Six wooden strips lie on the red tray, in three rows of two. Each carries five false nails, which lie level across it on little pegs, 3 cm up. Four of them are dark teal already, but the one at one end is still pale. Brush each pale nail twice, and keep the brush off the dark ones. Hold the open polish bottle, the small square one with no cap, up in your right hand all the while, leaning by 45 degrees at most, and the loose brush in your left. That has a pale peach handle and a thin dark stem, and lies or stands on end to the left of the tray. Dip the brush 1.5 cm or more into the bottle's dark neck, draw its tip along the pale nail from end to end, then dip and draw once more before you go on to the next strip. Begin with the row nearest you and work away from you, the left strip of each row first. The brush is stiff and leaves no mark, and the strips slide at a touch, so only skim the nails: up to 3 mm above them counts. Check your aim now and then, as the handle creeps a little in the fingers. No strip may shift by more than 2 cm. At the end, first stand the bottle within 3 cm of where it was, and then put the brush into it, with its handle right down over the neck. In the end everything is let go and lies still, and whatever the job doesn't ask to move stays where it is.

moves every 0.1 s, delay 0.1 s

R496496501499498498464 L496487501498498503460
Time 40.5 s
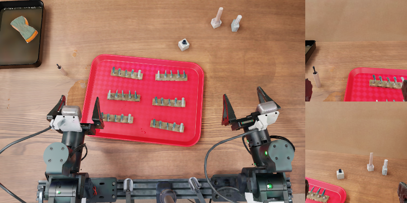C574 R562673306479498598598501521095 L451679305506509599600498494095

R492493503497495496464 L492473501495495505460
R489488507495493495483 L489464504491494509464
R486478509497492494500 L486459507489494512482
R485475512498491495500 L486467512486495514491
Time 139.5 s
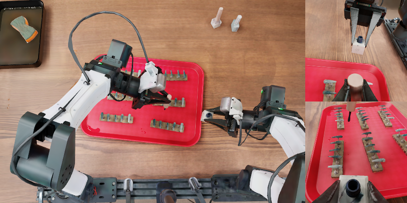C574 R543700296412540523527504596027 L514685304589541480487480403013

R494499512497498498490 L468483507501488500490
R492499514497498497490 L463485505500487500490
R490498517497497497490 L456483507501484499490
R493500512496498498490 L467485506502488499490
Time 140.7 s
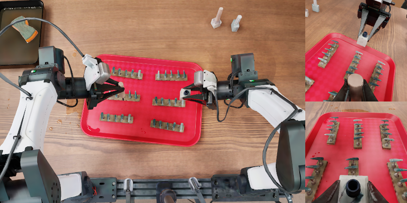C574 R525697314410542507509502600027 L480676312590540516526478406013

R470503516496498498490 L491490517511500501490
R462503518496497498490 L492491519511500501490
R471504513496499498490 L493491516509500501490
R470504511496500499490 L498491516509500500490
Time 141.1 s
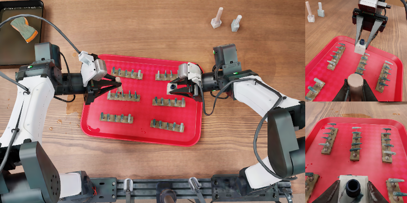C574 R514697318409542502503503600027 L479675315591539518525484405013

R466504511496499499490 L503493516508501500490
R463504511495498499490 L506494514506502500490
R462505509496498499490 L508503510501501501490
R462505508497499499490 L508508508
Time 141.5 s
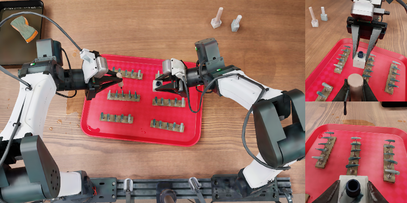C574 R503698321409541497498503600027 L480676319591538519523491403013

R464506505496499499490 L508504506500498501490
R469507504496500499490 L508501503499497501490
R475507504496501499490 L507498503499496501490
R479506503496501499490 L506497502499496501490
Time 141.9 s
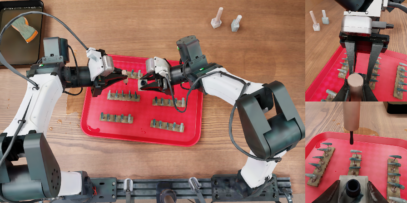C574 R492698322408539493494504600027 L483678321591536520523496403013

R482506503497501499490 L504496501498495501490
R484505503 L503496501498495501490
R489507499498500498490 L502499500499497500490
R493509496497498498490 L502501500500500499490
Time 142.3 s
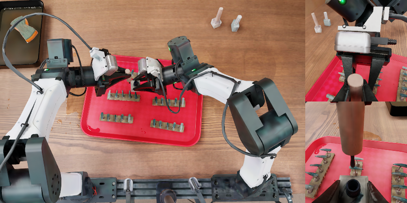C574 R486699321408538490492506599027 L485678322591535522524496403013

R496509495498497499490 L502502499501501499490
R497508496498497499490 L502501500
R496507496 L502503499499501499490
R495507498 L502505499
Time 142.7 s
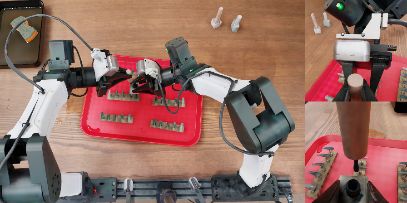C574 R486701320409539488490509599027 L486679322592534521524496403013

R494508498499498499490 L502507498497501500490
R494508498 L502508498497501500490
R494505499 L501505499
R496504499 L500502498
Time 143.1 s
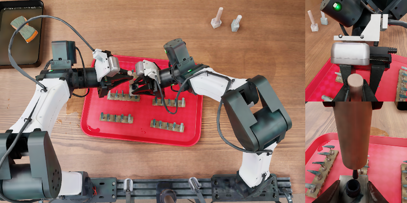C574 R485703319409540486489510599027 L486681322592534519523493403013

R496503500
R496502500
R496502500
R496502500
R497502500
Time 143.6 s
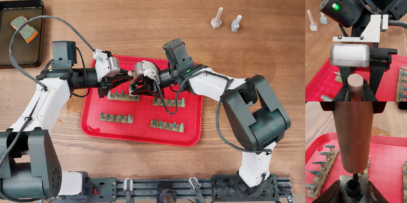C574 R485703319409540486489510599027 L486682322592534519523493403013

R499502500
hold
hold
hold
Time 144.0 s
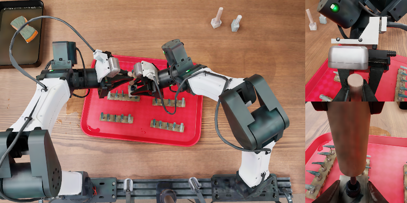C574 R484704319409540485488510599027 L486682321592534519522492403013

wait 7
L500502501499500500490
L500505501498500500490
L500507501497500500490
L500508501497500500490
L500511502496500500490
L500514502495500500490
L500515502494500500490
L500514502494500500490
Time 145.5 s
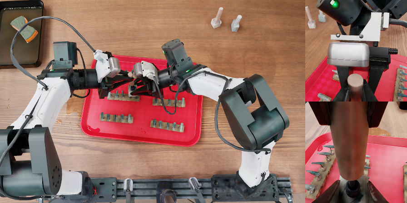C574 R484704319409540485488510599027 L486683321592535518522491403013

L500515502494500500490
L500513503496500500490
L500510503497500500490
L500507502
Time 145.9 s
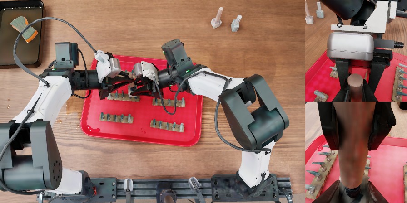C574 R484704319409540485488510599027 L486686321592535516522487403013

L500507502
L500507502
L500507502
L500505502
L500502502
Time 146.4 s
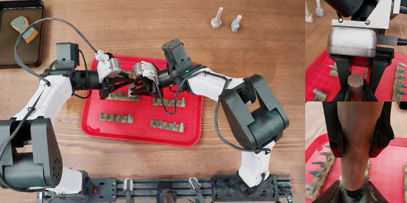C574 R484704319410540485488510599027 L486687322592535516522485404013

hold
hold
hold
L500489500504499500490
L500479499508500500490
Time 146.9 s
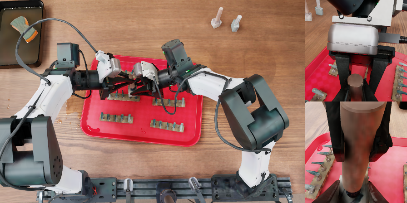C574 R484704319410540485488510599027 L486688322592535516522485404013

L500471497511500500490
L500466496512500501490
L500471495510500500490
L500476496508500500490
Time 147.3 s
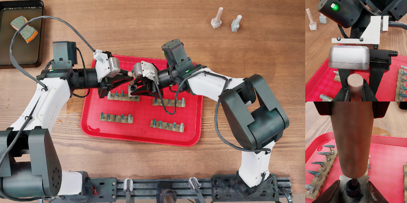C574 R484704319410540485488510599027 L486681322592534519522494403013

L486486502502495502490
L472492507496491503490
L467494512496490504490
L463499513497490505490
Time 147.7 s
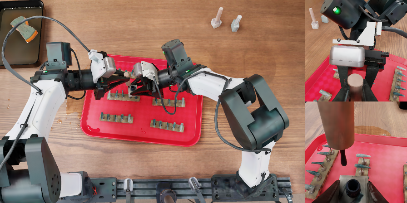C574 R484704319410540485488510599027 L483679321591535522527489404013

L461509509494489505490
L465512506494491505490
L469518502493492505490
L473524497491492504490
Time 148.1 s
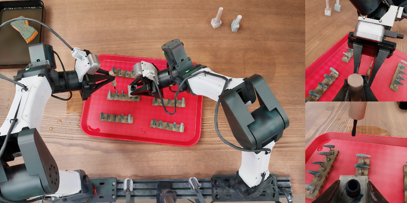C574 R484704319410540485488510599027 L472682322588539527537479410013

L478522497493493503490
L481522496493494503490
L483523498493494502490
L484524498493494502490
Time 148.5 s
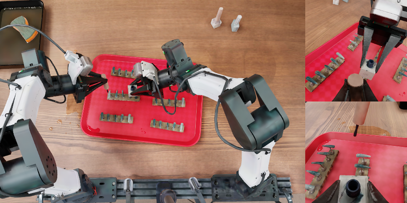C574 R484704319410540485488510599027 L466688322585543530544473414013

L486523498493495502490
L489519497494495502490
L490517498495496502490
L497512498498499500490
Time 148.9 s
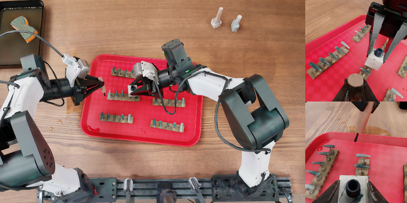C574 R484704319410540485488510599027 L463694322584545531547470417013

L502509498501502499490
L506505498503503499490
L506505497502503498490
L505505496500502498490
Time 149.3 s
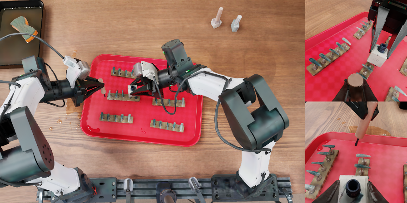C574 R484704319410540485488510599027 L462696322584544531547469417013

L506508495498502498490
L506508494498502498490
L505506496
L504503497
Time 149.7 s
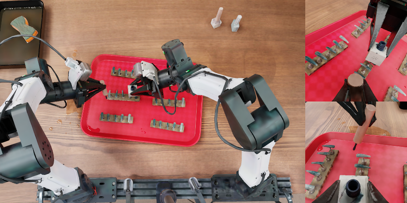C574 R484704319410540485488510599027 L463698321585544529546467417013

L503501497
L503500497
L503500497
L503500498
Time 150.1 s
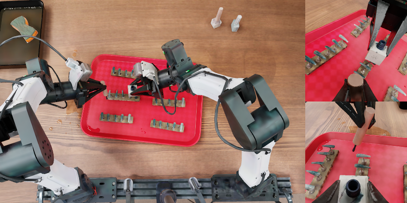C574 R484704319410540485488510599027 L464699321585544529545466417013

L502500498
hold
hold
hold
